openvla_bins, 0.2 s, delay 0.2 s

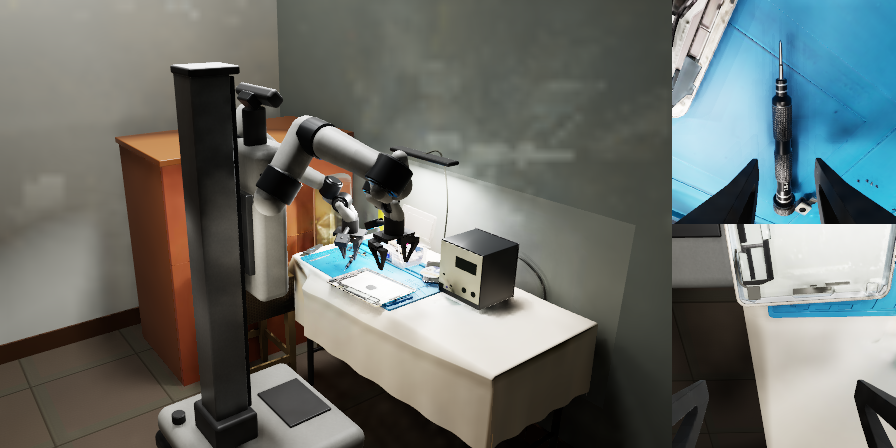R 161 108 1709, 1 94 34, 82 -21 54, 89. L 46 108 2047, 0 94 34, -95 -11 29, 34. Camera 832, 0 -94 -34

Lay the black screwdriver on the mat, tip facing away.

128 128 128 128 128 128 252 128 131 128 128 128 128 94
